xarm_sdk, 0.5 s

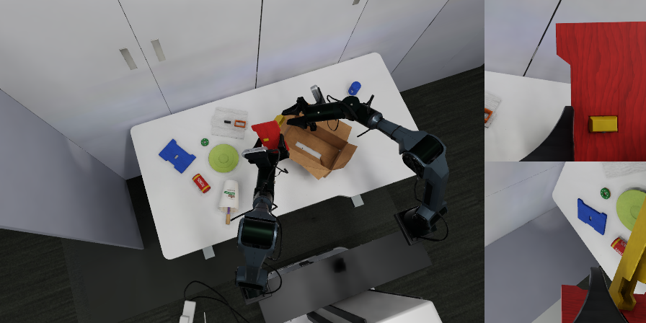R 465 8 306, 36 76 -54, -55 -29 -78, 40. L 411 93 289, 86 -44 -26, -28 -83 49, 77. Camera 48 321 1455, 26 -9 -96, -32 -95 0
right.set_servo_cartesian([465.3, 7.6, 305.7, -124.4, 18.2, -37.3])
right.set_gripper_position(337)
left.set_servo_cartesian([410.7, 93.2, 288.8, 117.9, -56.4, 39.2])
left.set_gripper_position(653)

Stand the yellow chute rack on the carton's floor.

right.set_servo_cartesian([468.3, -4.2, 280.8, -125.8, 20.4, -42.1])
right.set_gripper_position(330)
left.set_servo_cartesian([410.7, 93.2, 288.8, 117.8, -56.3, 39.3])
left.set_gripper_position(306)
